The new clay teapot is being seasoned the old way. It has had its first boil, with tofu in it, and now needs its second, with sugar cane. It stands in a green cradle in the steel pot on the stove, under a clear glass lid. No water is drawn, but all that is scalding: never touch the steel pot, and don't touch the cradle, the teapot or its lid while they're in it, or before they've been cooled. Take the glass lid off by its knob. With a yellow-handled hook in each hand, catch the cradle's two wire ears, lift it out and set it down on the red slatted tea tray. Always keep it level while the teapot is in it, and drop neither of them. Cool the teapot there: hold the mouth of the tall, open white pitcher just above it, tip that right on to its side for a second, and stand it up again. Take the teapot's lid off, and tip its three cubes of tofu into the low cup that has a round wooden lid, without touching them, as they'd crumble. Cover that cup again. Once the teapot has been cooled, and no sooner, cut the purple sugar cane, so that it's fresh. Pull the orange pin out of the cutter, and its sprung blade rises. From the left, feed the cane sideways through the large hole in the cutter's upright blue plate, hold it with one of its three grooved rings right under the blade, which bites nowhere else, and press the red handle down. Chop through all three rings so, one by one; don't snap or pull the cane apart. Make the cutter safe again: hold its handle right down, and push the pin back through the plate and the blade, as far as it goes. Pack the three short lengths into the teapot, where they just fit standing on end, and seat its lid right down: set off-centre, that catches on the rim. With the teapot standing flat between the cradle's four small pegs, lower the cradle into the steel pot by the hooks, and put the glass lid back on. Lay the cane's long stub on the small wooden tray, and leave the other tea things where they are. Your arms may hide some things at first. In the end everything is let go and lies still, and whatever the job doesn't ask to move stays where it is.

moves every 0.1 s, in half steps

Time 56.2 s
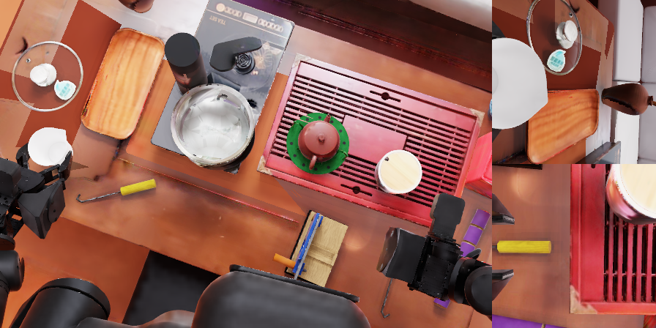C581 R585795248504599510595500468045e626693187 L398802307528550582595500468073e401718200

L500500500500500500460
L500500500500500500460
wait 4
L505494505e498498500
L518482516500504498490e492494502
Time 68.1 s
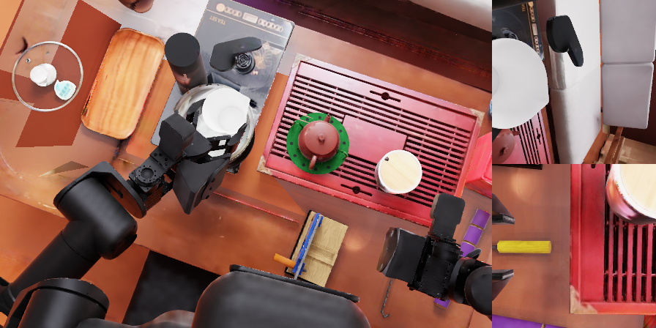C581 R585795248504599510595500468045e626693187 L492755314560540570577495436073e403723211

L390466473512494516490e454446424
L408466471510498516490e459444435
L426466473510500516490e466448448
L443470476507502515490e473454461
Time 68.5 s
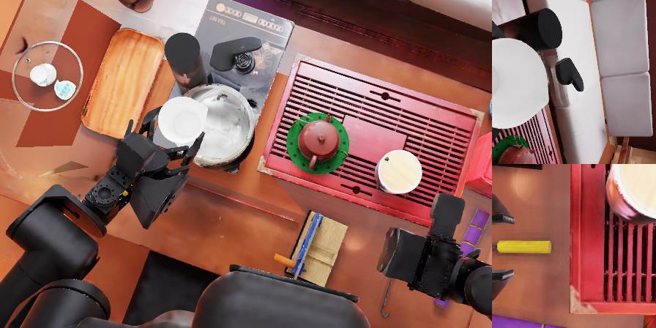C581 R585795248504599510595500468045e626693187 L474749308555541573578508438073e395713199

L463478480505504511490e480464474
L479486488504502507490e489478486
L491494496e495492495
hold
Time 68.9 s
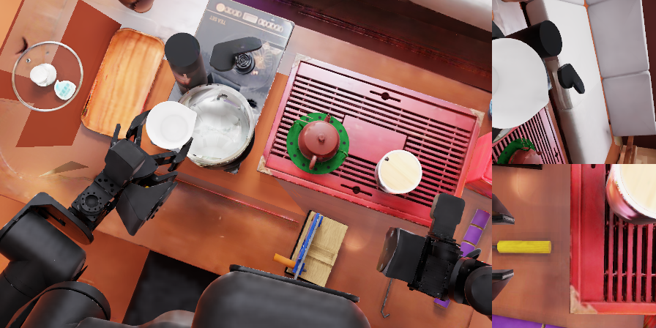C581 R585795248504599510595500468045e626693187 L470746307554541574577512437073e393708195

hold
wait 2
L497506503e498500502
L484518510498498500490e500502502
L465538518496494499490e504506501
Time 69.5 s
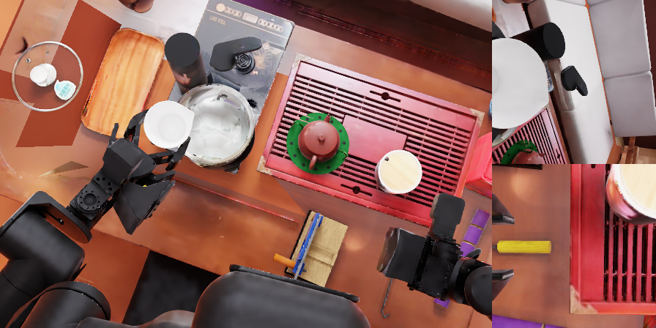C581 R585795248504599510595500468045e626693187 L468749308553542574577512438073e393708195

L445554529496492499490e508510500
L428570535493488497490e511512502
L412580536493486497490e511514504
L396586531491484498490e513516503
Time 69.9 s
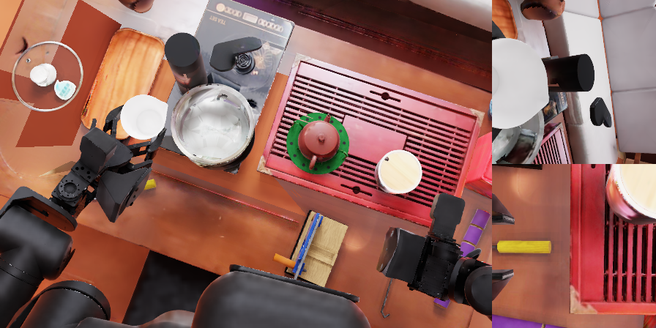C581 R585795248504599510595500468045e626693187 L453763314549544575582508443073e395711196

L383590526491482498490e515516503
L377590519493482497490e515516503
L373592508493480497490e515516505
L372588496493480497490e515516503
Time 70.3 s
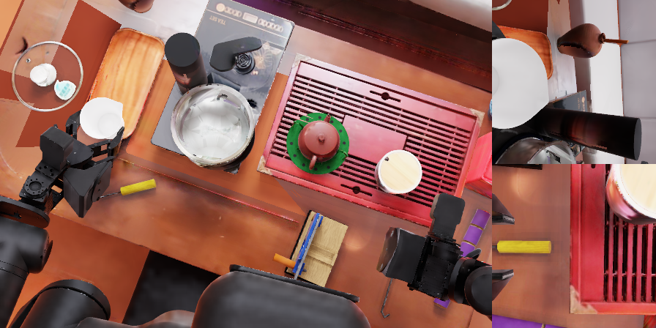C581 R585795248504599510595500468045e626693187 L432778316541547578588504452073e397713196

L378582484493482497490e515516503
L384574477495482497490e513514505
L397566470496482499490e513514503
L413556468496486499490e511512504
